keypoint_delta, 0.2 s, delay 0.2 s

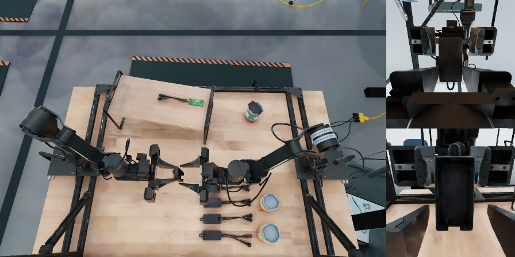R -27 842 214, -100 5 4, 4 1 100, 57. L -52 812 211, 100 -4 -4, 4 1 100, 35. Camera 1027, 1 91 42, 100 -1 0

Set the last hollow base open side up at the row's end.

R497501499502499554497498440 L500500499498500465501501535
